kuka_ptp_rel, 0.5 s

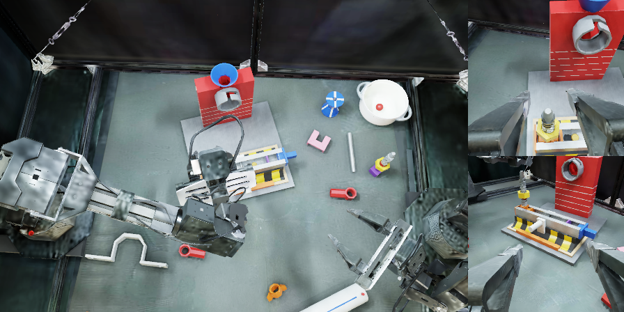R joints 54 0 65 -87 88 155, -22 -186 162, 60 80 -6, 80 -60 3, 60. L joints -10 23 1 56 103 -125, 110 95 189, 88 27 -39, 30 -95 1, 34. Camera -180 24 943, 36 2 -93, 5 -100 0

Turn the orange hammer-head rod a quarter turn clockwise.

L: PTP_REL {A1 4.36, A2 -6.01, A3 2.84, A4 -6.82, A5 -9.39, A6 11.49}
L: GRIP(35.4)
